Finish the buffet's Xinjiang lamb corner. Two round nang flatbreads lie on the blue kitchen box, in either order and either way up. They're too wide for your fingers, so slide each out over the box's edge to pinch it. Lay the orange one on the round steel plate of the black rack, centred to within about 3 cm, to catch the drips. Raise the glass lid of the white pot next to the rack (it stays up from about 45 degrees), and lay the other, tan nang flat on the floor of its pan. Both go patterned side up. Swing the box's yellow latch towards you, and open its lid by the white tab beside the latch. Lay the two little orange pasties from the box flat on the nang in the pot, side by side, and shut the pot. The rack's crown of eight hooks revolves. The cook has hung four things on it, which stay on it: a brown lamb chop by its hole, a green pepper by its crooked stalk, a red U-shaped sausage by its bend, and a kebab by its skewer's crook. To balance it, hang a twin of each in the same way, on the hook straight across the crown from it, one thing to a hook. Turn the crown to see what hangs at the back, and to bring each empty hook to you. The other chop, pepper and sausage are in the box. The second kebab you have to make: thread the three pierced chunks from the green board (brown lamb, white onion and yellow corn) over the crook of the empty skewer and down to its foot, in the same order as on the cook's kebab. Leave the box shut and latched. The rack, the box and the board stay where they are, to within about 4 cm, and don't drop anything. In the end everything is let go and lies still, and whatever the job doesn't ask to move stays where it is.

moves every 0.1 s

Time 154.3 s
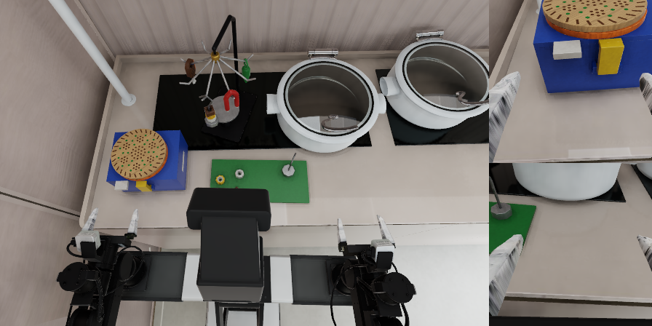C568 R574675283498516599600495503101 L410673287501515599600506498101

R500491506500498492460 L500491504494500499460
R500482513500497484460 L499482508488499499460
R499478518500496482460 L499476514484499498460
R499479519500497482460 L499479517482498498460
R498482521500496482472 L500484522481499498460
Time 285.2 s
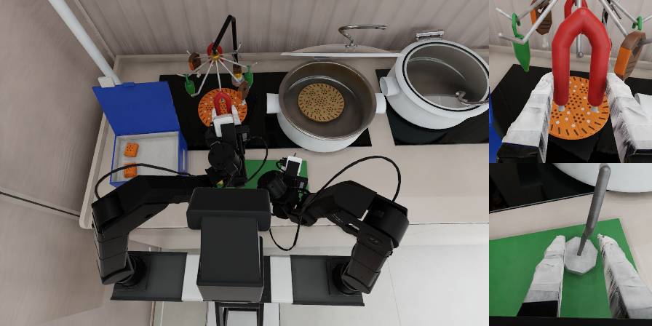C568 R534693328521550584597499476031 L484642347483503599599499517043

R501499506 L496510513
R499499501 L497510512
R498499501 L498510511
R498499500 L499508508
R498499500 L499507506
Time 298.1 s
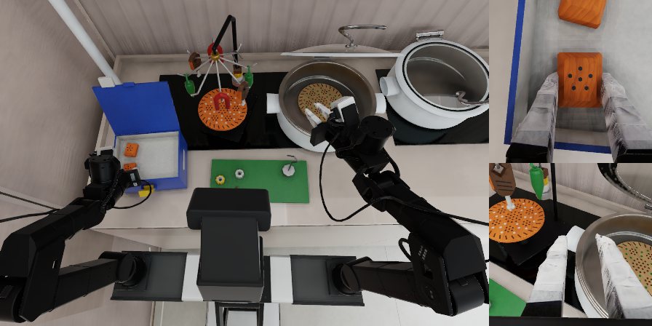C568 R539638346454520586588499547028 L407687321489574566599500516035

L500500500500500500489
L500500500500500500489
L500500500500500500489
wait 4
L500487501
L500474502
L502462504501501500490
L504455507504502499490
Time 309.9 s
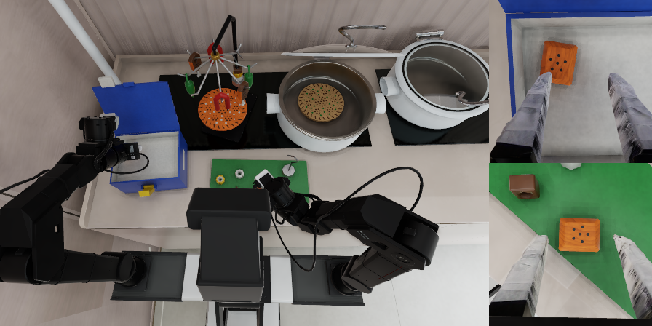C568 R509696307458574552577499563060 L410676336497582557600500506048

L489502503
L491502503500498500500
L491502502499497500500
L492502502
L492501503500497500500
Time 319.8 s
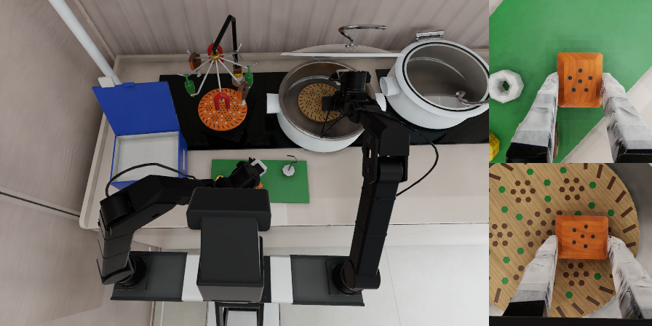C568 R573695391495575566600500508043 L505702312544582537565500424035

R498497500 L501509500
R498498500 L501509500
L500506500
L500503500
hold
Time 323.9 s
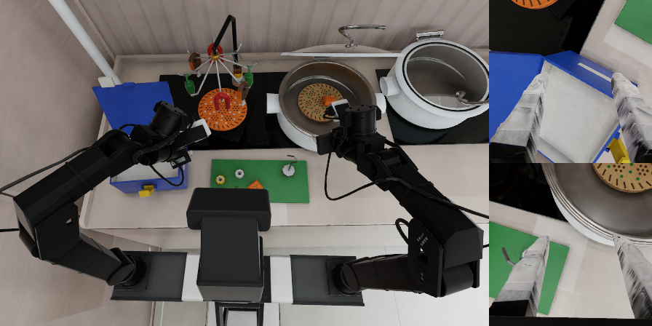C568 R552661339481572566596500528058 L457657330515584552539544419054

R482503474501491501500 L474479510504502506500
R478504468501488500500 L469474512505500506500
R485501479501492500500 L478480509504499503500
R484505480500493500500 L478482509504499504500
R479509477501491500500 L474481509504501506500
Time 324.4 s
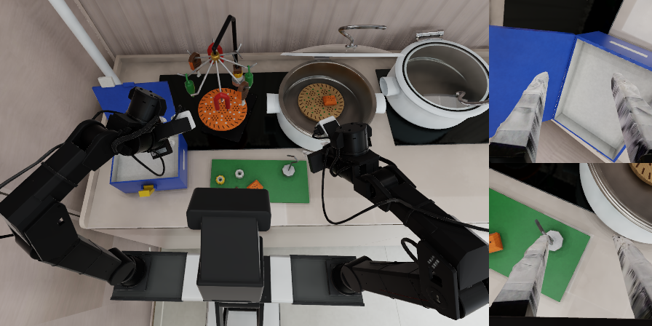C568 R543663328471571564591499542058 L446648334509582557531552420054

R474512471500488501500 L470476512505501506500
R484508481500493501500 L478483508504499503500
R484511485500494500500 L478484509504499503500
R478516485500493500500 L474483510503501505500
R472522480499492500500 L469479512504500506500
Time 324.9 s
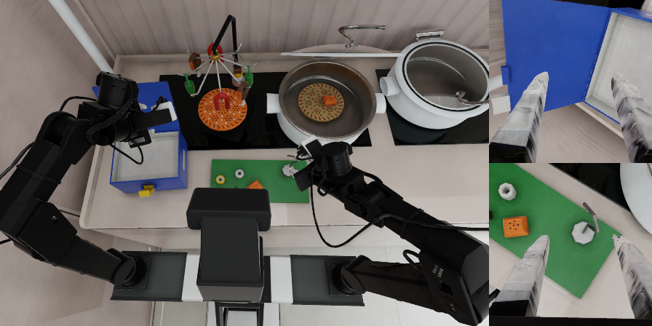C568 R532668319462570560584499554058 L435639339505579562522559423054

R482516487499495499500 L478486509503499504500
R482519490499495499500 L478490510503499504500
R478522493499496499500 L474490511502501505500
R473529489498495498500 L468487513503500506500
R482522492498496498500 L477491510503498504500
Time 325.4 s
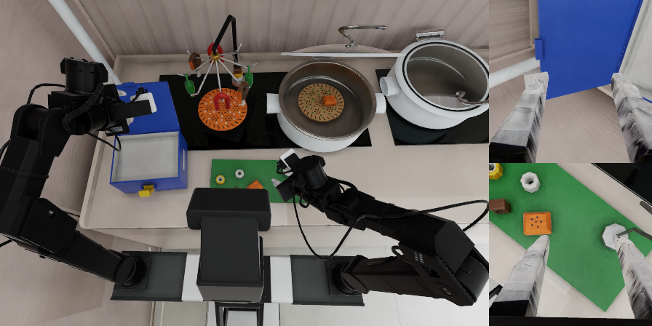C568 R522677315459571557581499559058 L425633343501576566515565425054

R483521494498497499500 L476495511502498503500
R479524496499498500500 L471497514502501504500
R474532494498497499500 L463496517502499505500
R484524495498497498500 L473498511501498503500
R484522496498498498500 L476502512501498502500
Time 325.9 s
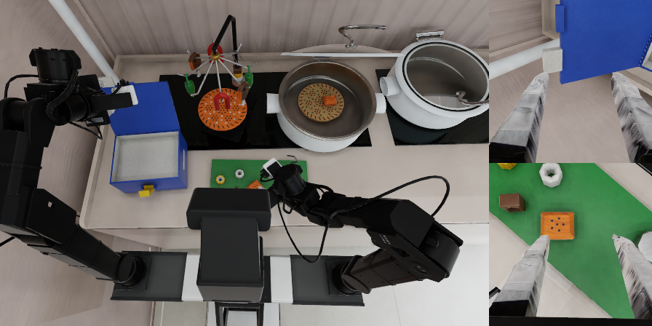C568 R512688313457573554578499563058 L414631349497573568509568428054

R479523497499498499500 L475506513501499503500
R477528495498497498500 L472507514501499503500
R484523495498498498500 L478508509
R492511497 L484511510499498501500
R498504499 L489513512
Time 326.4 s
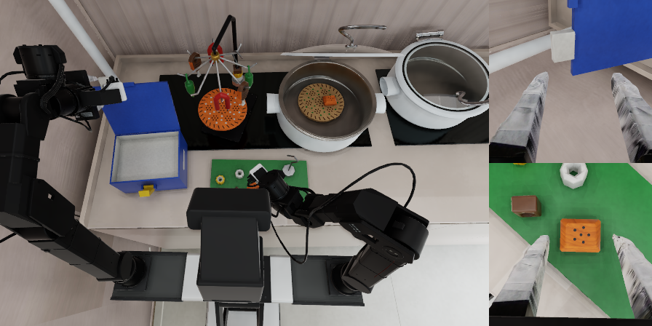C568 R505696311457574551576499565058 L405633354495571570507570429054

L492515512
L494512508499499501500
L496511506
L497508505
L498508505
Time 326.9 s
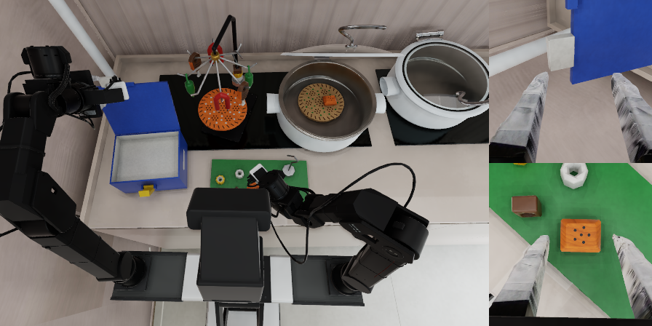C568 R505696311457574552576499565058 L404637358495571570506570429054

L498508505
L498509505
L498509505
L498507504
L498504502
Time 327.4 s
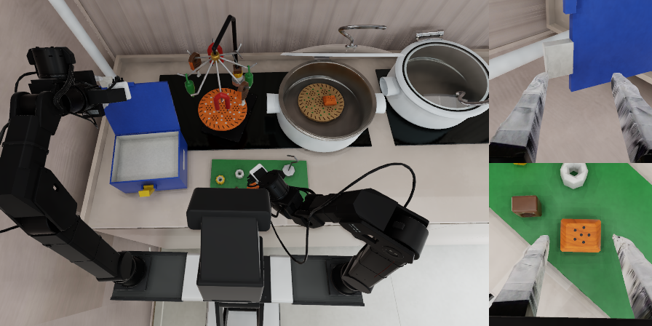C568 R505696311457574552576499565058 L404640360495571570506570429054

L499503501
L499502500
L499502500
hold
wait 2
R500512501 L499499503498500500516
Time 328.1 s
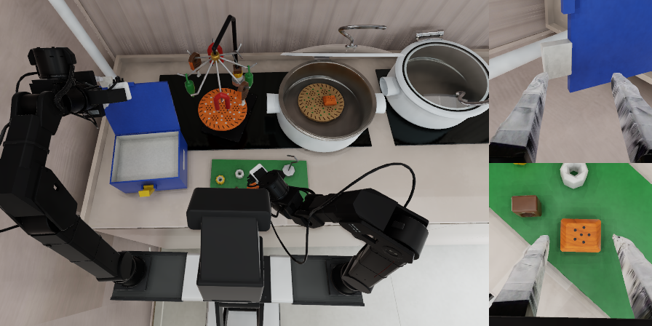C568 R505696312456574552576499565058 L404640360494572569506569428057

R500523503 L499499507496500500516
R502522501 L499499508498500500510
R502518501 L499502509497500499500
R499514503 L499504508496500499500
R500512502 L499501509
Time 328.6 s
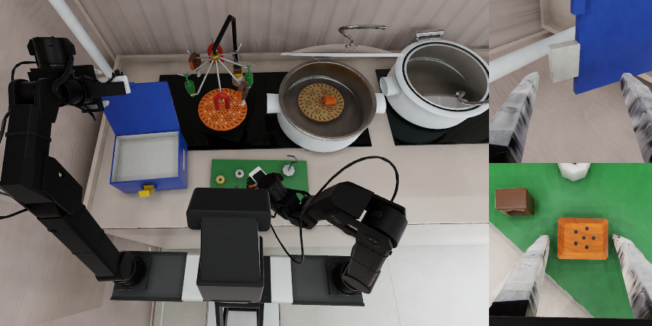C568 R504705312457574552576500565058 L403640363494575566507566425070

R501507500 L499507509
L499510509498500500500
L500508507
L500508506
L501507505
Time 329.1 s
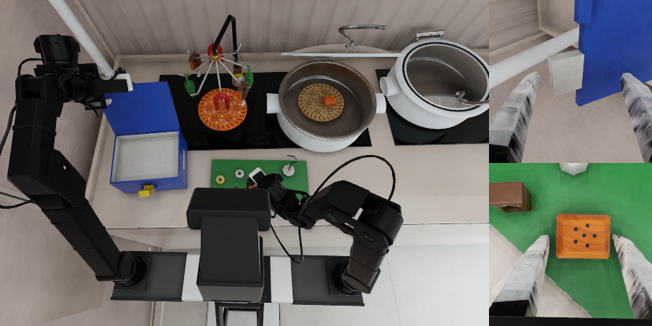C568 R504706312457574551576499565058 L403642366494576565507565424070

L500506505
L500507504
L500508504
L501506503
L501503501
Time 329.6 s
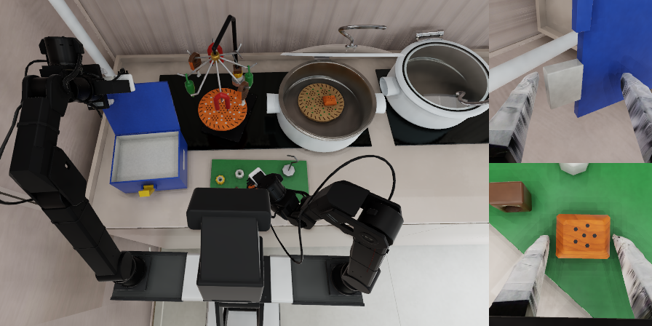C568 R505706312457574551576499565058 L403645368494576564507565424070

hold
hold
hold
R500500500500499500474 L501499497500500500487
R500500500500499500474 L501499493500500500487
R500500501500500500484 L502495485500501500491
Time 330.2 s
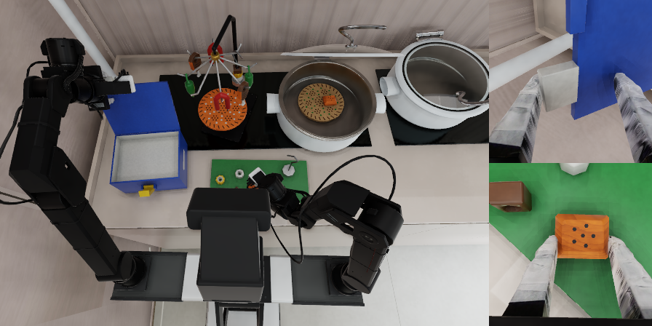C568 R504706312457574551576499565043 L403646367494576564507564424058

R500500500500500500489 L503489478
R500500500500500500489 L504486466501500500500
R500500500500500500489 L504486459
L504489466
R501487498 L504492465501500500500
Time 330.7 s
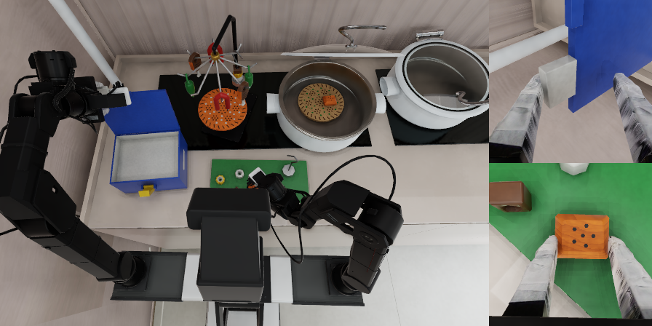C568 R505706312457575551576499565043 L404642355494575566506566425057

R503474497 L505494462
R500472499 L505496465
R502470500 L505499462500500500500
R507469499500501500490 L505501461
R506472501 L505503466
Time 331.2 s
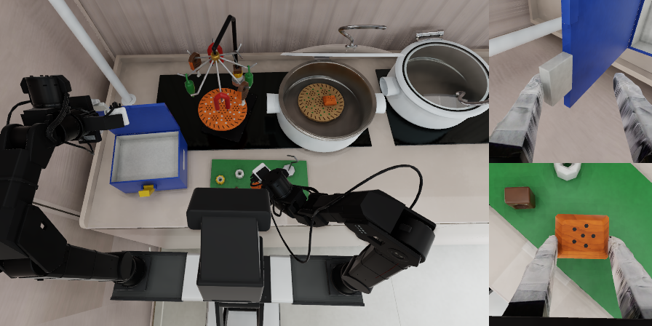C568 R508694311458575551576499565043 L405641341494573568506568427057

R510471505502503502490 L504505467500500500500
R518473506500505501490 L504506469502500500500
R520471507501506501490 L504508467
R520469509502506502490 L505510467
R523470508501506501490 L504511469501500500500
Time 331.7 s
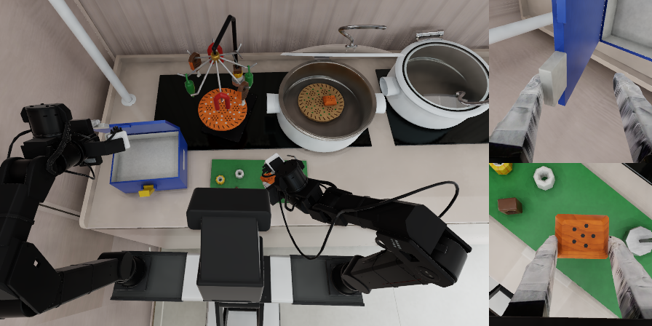C568 R516682314462575554581499559043 L406645329494573568506569428057

R523470509501507501490 L504511470502501500500
R522470511501506501490 L504512471
R523471513501506501490 L504512473503500500500
R525470515501507501490 L504513474
R515479510501505501490 L503507481
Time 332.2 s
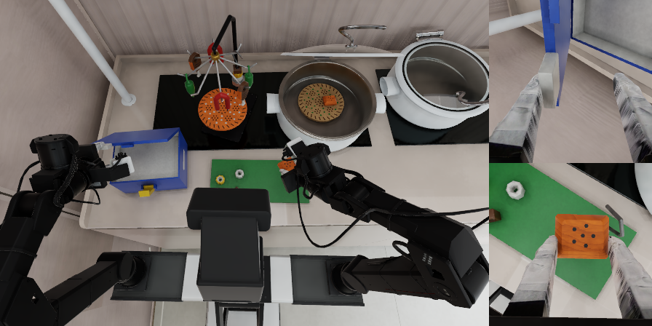C568 R528669319467574559587499550043 L407653318494572569506569428057

R514483515501504501490 L503508484503501500500
R518484520499505500490 L502511484503501500500
R523480527500508500490 L502516479502500500500
R514486519500505500490 L502509485
R512495522500504500490 L502506492503501500500
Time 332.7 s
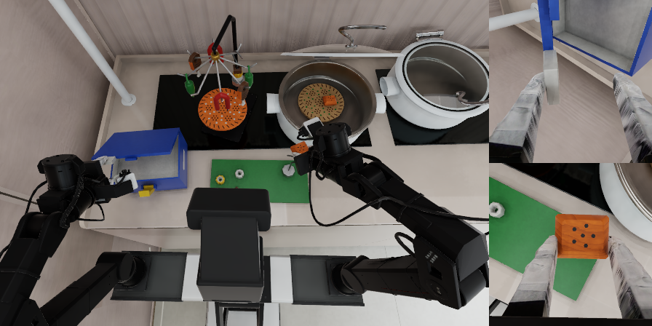C568 R536662327471574561590500543043 L407658312494570571506571430057

R513501529499505500490 L501507496504501500500
R516502537499507499490 L501512495
R510501525499504499490 L501508496502500500500
R509503525500504500490 L501509498503500500500
R511506529500506500490 L500512500504500500500
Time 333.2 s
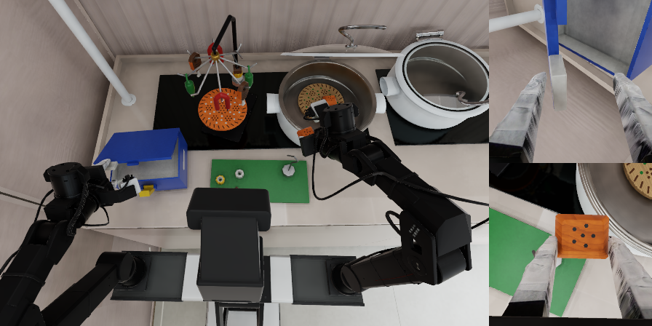C568 R542662340477575562594500535043 L408663311494567574506575434057

R514509537500507500490 L500517499503500500500
R509507525499504500490 L500512499
R509507526500505500490 L500512497501500500500
R509508530501506500490 L501513496502500500500
R512512536501507500490 L501518494502500501500
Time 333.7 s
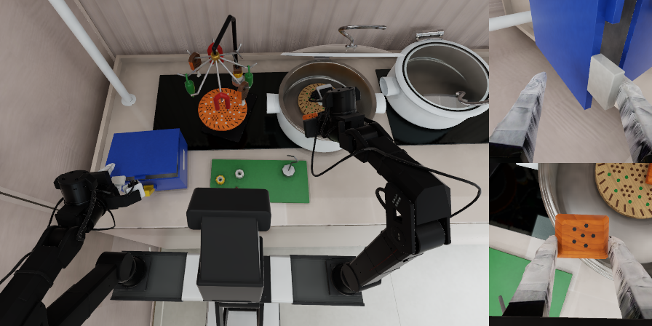C568 R547666355483575564596500526043 L407670311493564576506576436057

R508510525500505500490 L501512495
R508508525500505500490 L502509496
R509508530500506500490 L501508498
R512512536500507500490 L501509499502501499500
R508511525500505500490 L501507499
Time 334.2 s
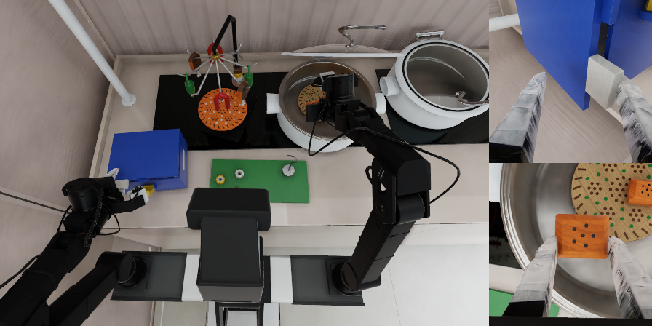C568 R552671368489575566598500517043 L408675310494563577506578437057

R508511524500505500490 L500506498
R509511529501505500490 L500507498501500500500
R512514535501506500490 L500509498
R509524531499505500490 L500509498501500500500
R505528527500504500490 L500509498
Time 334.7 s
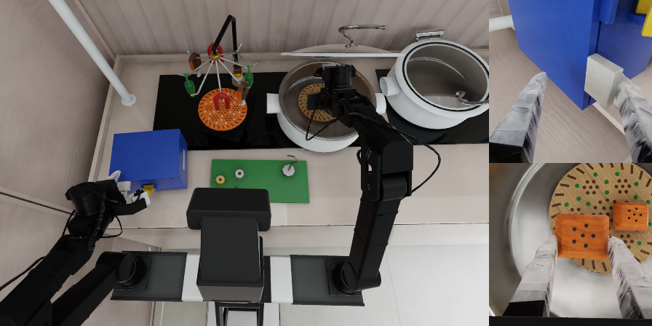C568 R556679382494574567600500509043 L408678309494562579506579439057

R502526520 L501507498
R500528516 L501505498
R500531516 L501503498
R499525511 L500502499
R500523505 L501500494
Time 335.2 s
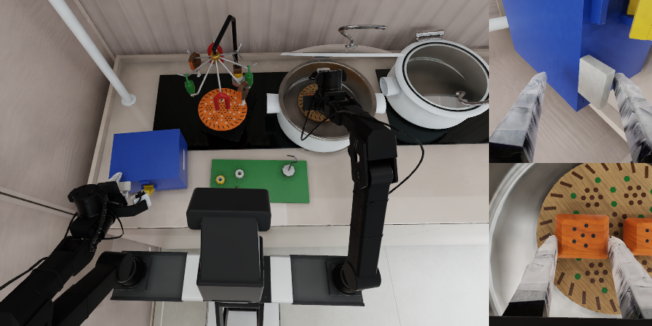C568 R556691389495574567600500508043 L408680308494562578506579438057

R500518503 L501499489
R500510503 L504499488
R500506500 L505497490
R500503500 L510500492
L513502494
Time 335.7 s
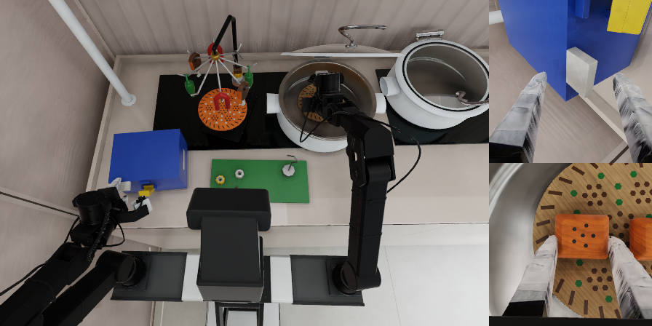C568 R556694389495574567600500508043 L409680304491562578508579439057

L518505496501503500500
L520506496500504500500
L523508496499506500500
L523509497498506500500
L524511496498505501500
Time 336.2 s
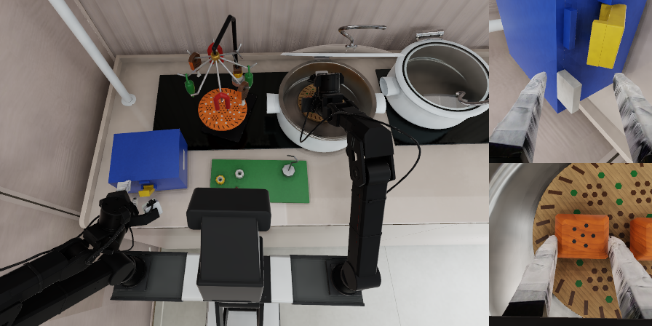C568 R556695389495574567600500508043 L415681303492560580510580441057

L524512495498504501500
L522511495497506502500
L517508497497505503500
L510504499498503502500
L507501501
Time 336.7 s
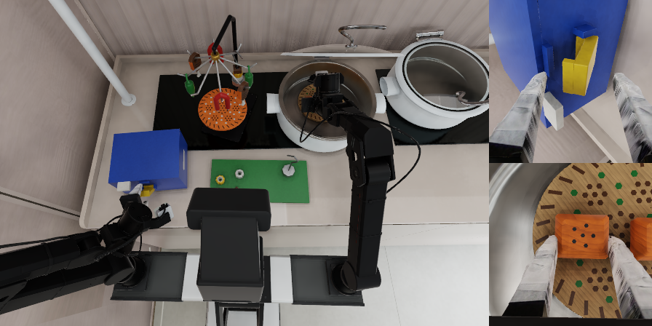C568 R556695389495574567600500508043 L422685302493562578506579439057

L503495504
L502492506
L500488508
L498487509
L498489508
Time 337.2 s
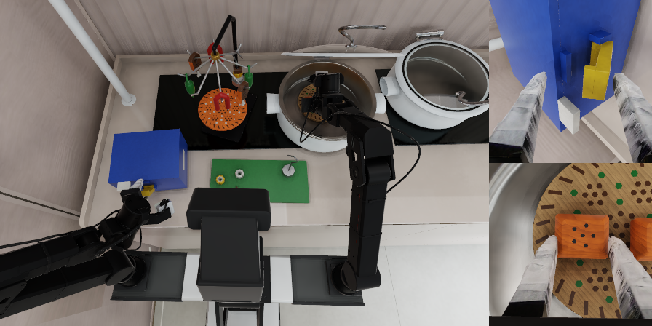C568 R556695389495574567600500508043 L423681305494562578504578438057

L497491507
L498493507
L498492508
L498493507502498499500
L499494507
